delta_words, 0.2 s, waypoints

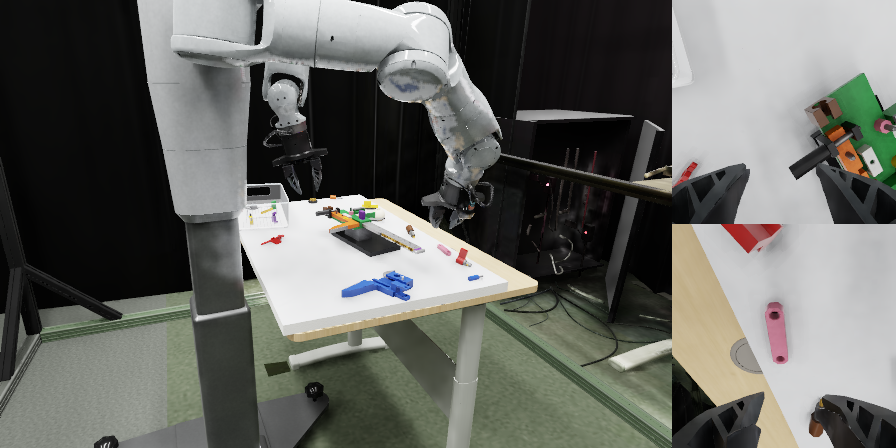R 269 340 1022, -5 87 49, -99 2 -15, 35. L -77 290 1166, 23 97 7, 97 -23 -1, 40. Camera 422, 0 32 95, 100 0 0

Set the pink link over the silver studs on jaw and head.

R right 10 down 29 near 2 tipaway 1 ccw 2 tipright 1 open 1 L right 1 tipaway 0 open 1
